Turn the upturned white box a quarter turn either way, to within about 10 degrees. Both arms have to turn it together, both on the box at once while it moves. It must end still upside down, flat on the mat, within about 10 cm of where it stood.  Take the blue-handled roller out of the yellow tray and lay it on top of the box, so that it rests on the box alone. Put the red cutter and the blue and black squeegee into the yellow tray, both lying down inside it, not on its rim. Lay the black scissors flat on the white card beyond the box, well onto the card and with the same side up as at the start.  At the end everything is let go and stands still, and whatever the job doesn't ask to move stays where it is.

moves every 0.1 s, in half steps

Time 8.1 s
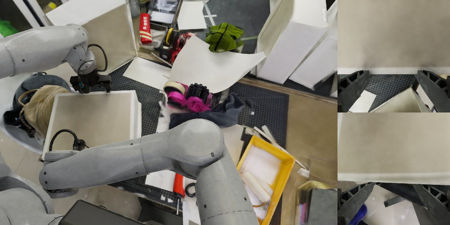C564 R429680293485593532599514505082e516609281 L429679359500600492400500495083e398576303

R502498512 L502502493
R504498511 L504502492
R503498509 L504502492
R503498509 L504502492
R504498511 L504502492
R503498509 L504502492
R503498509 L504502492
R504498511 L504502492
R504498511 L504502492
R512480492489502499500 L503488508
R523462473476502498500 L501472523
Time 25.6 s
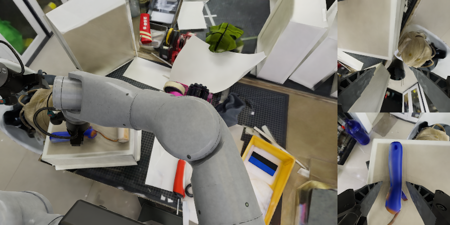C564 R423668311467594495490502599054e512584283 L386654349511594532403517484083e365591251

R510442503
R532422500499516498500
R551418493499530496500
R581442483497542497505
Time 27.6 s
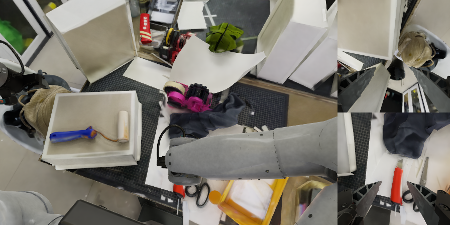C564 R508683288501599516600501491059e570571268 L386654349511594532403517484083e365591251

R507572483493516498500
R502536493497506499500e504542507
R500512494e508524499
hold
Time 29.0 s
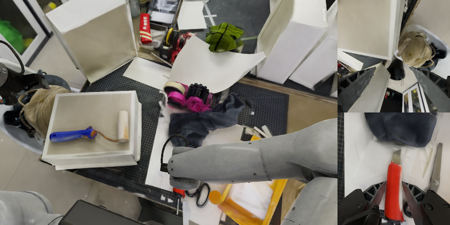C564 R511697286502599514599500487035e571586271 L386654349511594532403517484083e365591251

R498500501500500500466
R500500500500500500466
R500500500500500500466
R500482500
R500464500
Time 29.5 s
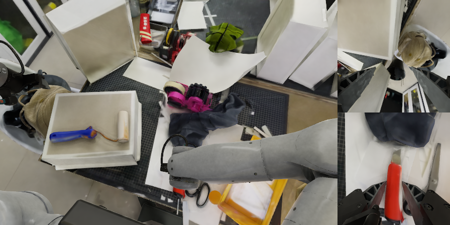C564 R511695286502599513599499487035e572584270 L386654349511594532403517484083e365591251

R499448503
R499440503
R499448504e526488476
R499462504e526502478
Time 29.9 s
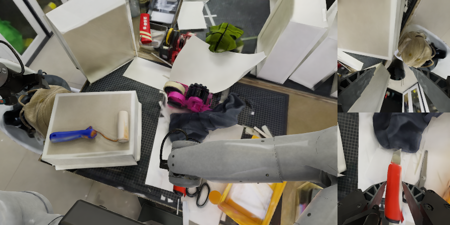C564 R511685287503599514599499487035e575580267 L386654349511594532403517484083e365591251

R499484498
R499496498
hold
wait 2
R517476494500502500490
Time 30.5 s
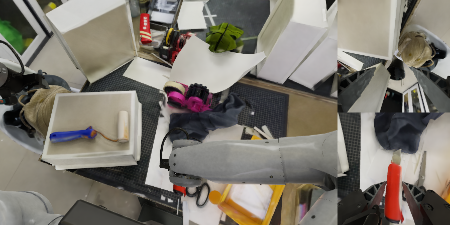C564 R511683286502599514599499487035e578580264 L386654349511594532403517484083e365591251

R535452490500504500490
R571440493503506501490
R602438491503508501490e589480371
R624458486503512501490e590502343
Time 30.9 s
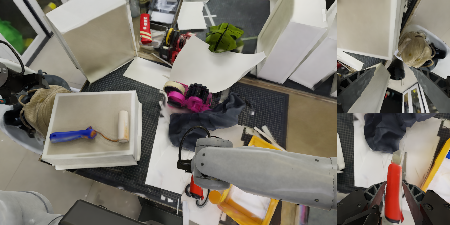C564 R527673283503599513599499485035e590576246 L386654349511594532403517484083e365591251

R629478482503514501490
R632492472501512502490
R630498473501512502490
R624516468501514504490
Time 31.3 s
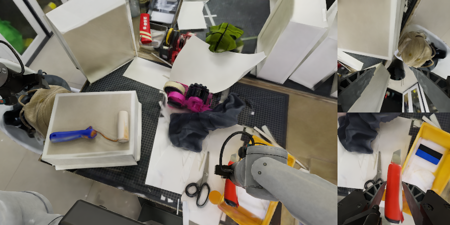C564 R553672278504599513598499482035e599582214 L386654349511594532403517484083e365591251

R624530467503516503490
R593560469501516504490
R564584476501514502490
R531576479496508501490
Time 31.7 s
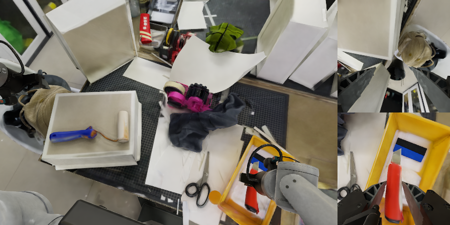C564 R571684273504599515596500474035e598591197 L386654349511594532403517484083e365591251

R512558485
R503542495
R500536494
R499522496498498501516
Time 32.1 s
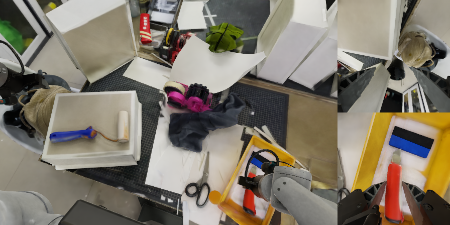C564 R571692272504599514596500472036e599590201 L386654349511594532403517484083e365591251

R499510498498498501516
R502504499500500500513
hold
hold
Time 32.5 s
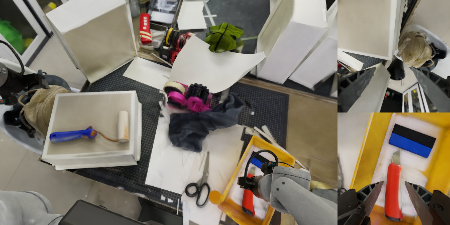C564 R572692272504599514596500473049e599590201 L386654349511594532403517484083e365591251

hold
hold
R501476497 L520500491498502501463
R501450497 L542500481496504501463
R515418508 L579498465496508501477
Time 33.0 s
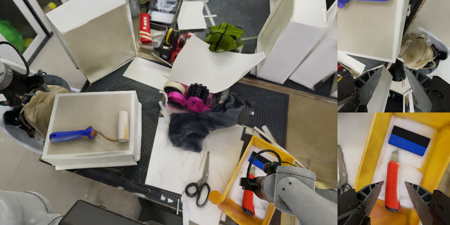C564 R572686270504599511596500473050e598591196 L392654346511595530402516485049e365591251

R532400508 L602498453497510503495e499514498
R561404517506502500500 L618498443495512504500e501516508
R581414521506502500500 L625496445494512502500
R577440514505506496500 L627496444495514504500
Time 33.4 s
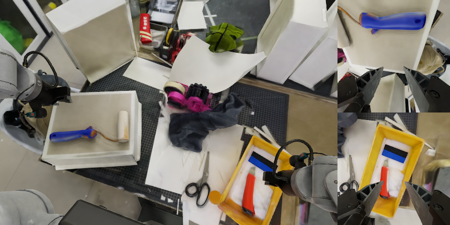C564 R584668273504599514596500473050e595595187 L415653335511596526401513490046e365592253

R554462511503502497500 L575498466499510503500
R530486494498502501500 L575500466497510503500
R535484497498500501500 L550500479e505512528
R525490494492496503500 L528500488500508500500e503518514
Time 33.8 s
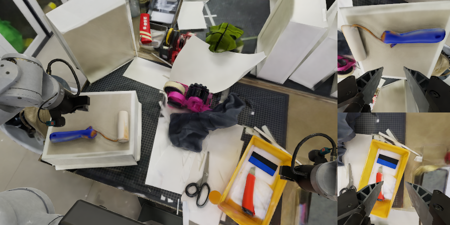C564 R591662275506598517596500471050e595587186 L427653329510597523401511495046e367592261

R527490493491494503500e500410525 L555496481500506500500
R532488494491494503500e497402528 L602496457497508503500
R526492495492494503500e497416528 L627498444493516504500
R514496497492494501500e499434528 L625498445493516504500
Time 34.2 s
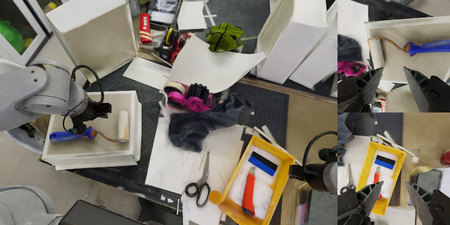C564 R596659275504599516596501472050e594577188 L447653321510598520401510499046e372588274

R504504494494496500500e499456523 L623500446496514506500
R501510491 L622500444496516506500e594424622
R502504493 L622500437496516506500e616412613
L614494444498514507500
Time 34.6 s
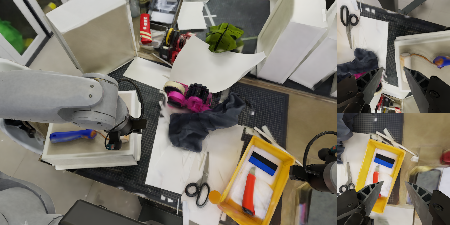C564 R596660274503599514596500473050e594572190 L472653309509599515400508506046e392575297

Re496470512 L617498441496516506500
Re494464515 L622498442496514506500e658438563
R504502494 L621500440496514506500e664440542
L619498447499514504500
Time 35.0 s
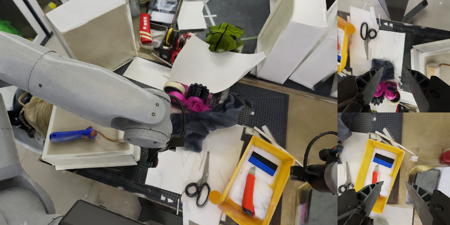C564 R596660274504599514596500473050e593568192 L497652296506599510401505514046e422564309

R497500503e493464517 L622502444497514503500
Re489452523 L624508441495514504500e654482492
R503500497 L613540447493514504500e648494482
L602566457496514506500
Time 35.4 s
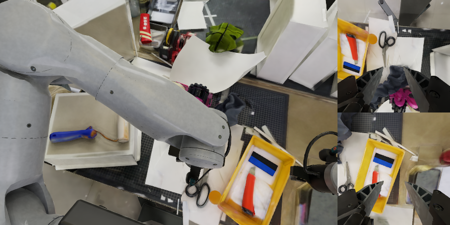C564 R596660274504599513596500473050e592564193 L521657285505600506403503523046e451563309

R497498503e489460523 L568602464494512508500
R497500503e486450528 L546622474494512506500
R503500497 L525630481494510506500e577550478
L520626485493510504500e574544471
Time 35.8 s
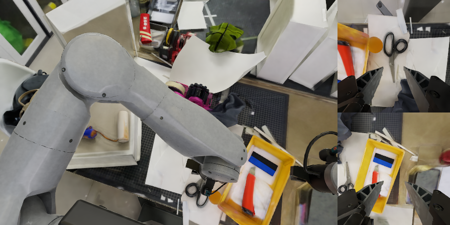C564 R596660274504599513596500473050e591559196 L531681280502600500405502531046e469574306

R497500503e487462525 L509596497497508505500
R497500503e483454531 L504570499
R503500497 L503536497
L499512498e513494489
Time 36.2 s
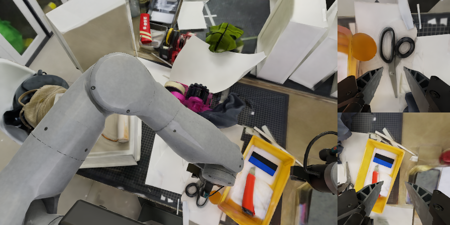C564 R596660274504599513596500473050e589555199 L531693279500600499406500533046e475580304

R497500503 Le509488490
L500500506
hold
hold
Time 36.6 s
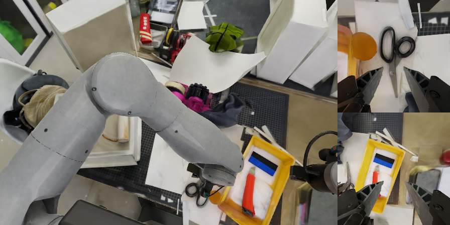C564 R596660274504599514596500473050e589554199 L532693280500600499406500533046e476579303

hold
hold
hold
L503504501
L503506503
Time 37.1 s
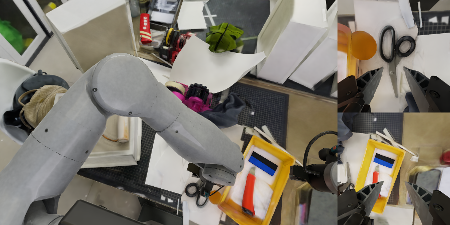C564 R596660274504599514596500473050e589553199 L532693280500600500406500533046e477579302

L503508503
L503508501e516486486
L503508501e520484483
L503506509
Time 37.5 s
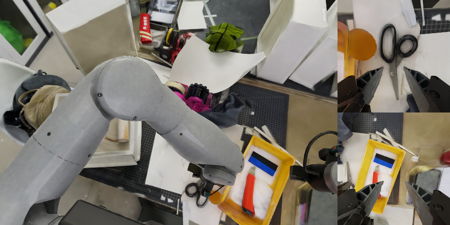C564 R596660274504599514596500473050e589553199 L532695280500600499406500534046e479578300

L503508508503500501500
L503506503
L500508500
L500510500
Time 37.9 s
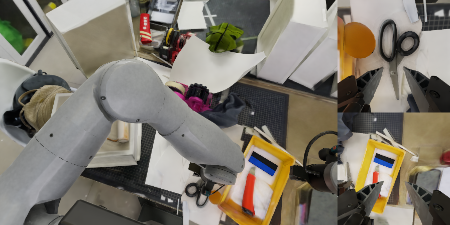C564 R596660274504599514596500473050e589553199 L533696281500600500406499533046e480578300

L499508498e508494491
L499508498e509492490
L499508503
L501504502
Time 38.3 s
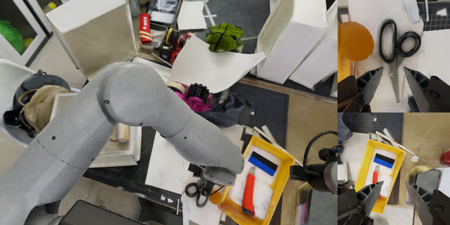C564 R596660274504599514596500473050e589553199 L533698281499600500406499534046e481578299

L500500500
hold
L500498500
L500496500
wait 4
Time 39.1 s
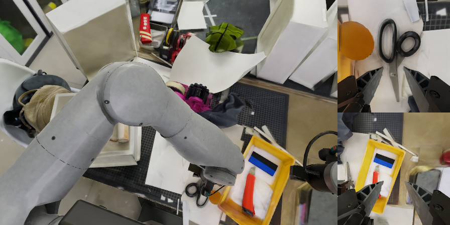C564 R596660274504599514596500473050e589553199 L533697281499600500406499534046e481577299

L499500498500500500460
L497498499499498498460
L487482494499500498468
L477468489500500500481
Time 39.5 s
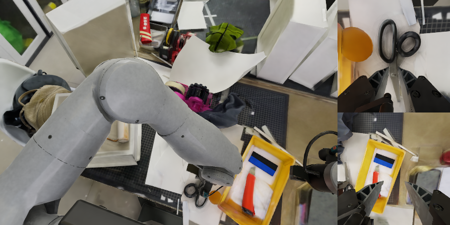C564 R596660274504599514596500473050e589553199 L531695280500600500406500533020e480575299

L471452484500500500481
L467444484500500500481
L480450492
L494458500
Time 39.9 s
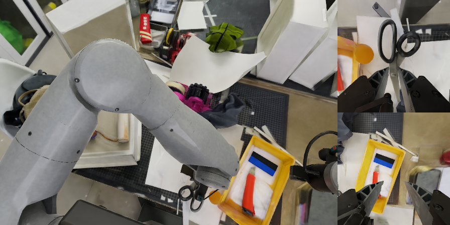C564 R596660274504599514596500473050e589553199 L526685277500600500406500533020e475568300

L501476502
L501492502
L499500498
hold
L496474508499494498490
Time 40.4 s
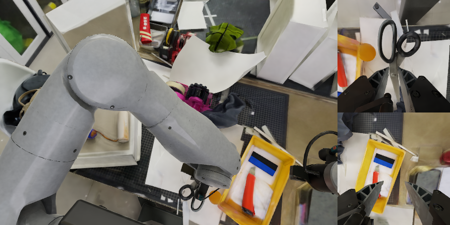C564 R596660274504599514596500473050e589553199 L526682278500600500405500532020e473565300

L492448515501488496490
L489416537504480492490
L483400550505474490490
L474410580506470485490
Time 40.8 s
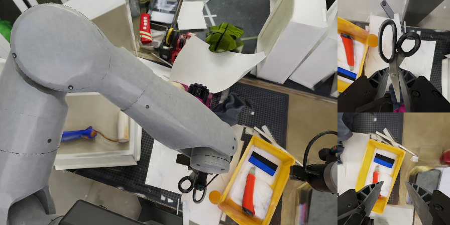C564 R596660274504599514596500473050e589553199 L523666286506600502402505517020e460556302

L463428597506468485490
L456458612504466488490
L453480617504470488490
L450494620505472490490e415514518
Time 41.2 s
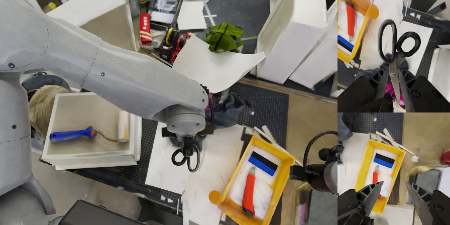C564 R596660274504599514596500473050e589553199 L514658308514599508401514496020e441552305

L451498622505470490490e421520516
L450502620502470489490
L448502621502472489490
L448502621502470489490
